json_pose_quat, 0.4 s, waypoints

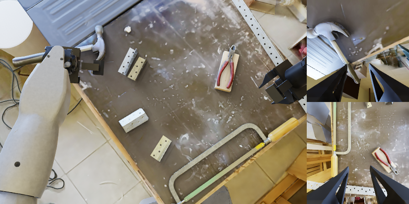R 508 -280 142, -15 40 -90, 94 33 -1, 54. L 762 266 61, 26 9 -96, -92 33 -21, 56. Camera 436 85 914, 17 -5 -98, -26 -97 0
{"right": {"position": [0.508, -0.280, 0.142], "rotation": [0.180, -0.565, -0.796, -0.124], "gripper": 0.054}, "left": {"position": [0.762, 0.266, 0.061], "rotation": [0.131, -0.578, 0.805, -0.038], "gripper": 0.056}}

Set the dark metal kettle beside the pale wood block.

{"right": {"position": [0.507, -0.280, 0.140], "rotation": [0.181, -0.566, -0.795, -0.122]}, "left": {"position": [0.830, 0.307, 0.059], "rotation": [0.163, -0.689, 0.704, -0.043], "gripper": 0.057}}
